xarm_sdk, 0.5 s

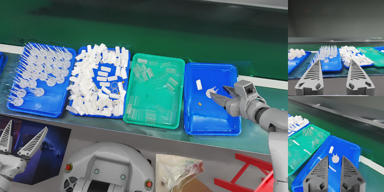R 628 -438 104, 47 32 -82, 57 -82 0, 55. L 341 257 172, 93 -1 -37, 0 -100 1, 119. Camera 354 -165 947, 23 4 -97, 19 -98 1
right.set_servo_cartesian([627.6, -437.5, 104.1, 179.7, -34.6, 35.2])
right.set_gripper_position(390)
left.set_servo_cartesian([341.1, 257.2, 172.0, 177.9, -68.0, 1.8])
left.set_gripper_position(841)

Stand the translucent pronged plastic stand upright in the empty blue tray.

right.set_servo_cartesian([622.4, -441.4, 150.5, 179.9, -35.0, 34.9])
right.set_gripper_position(400)
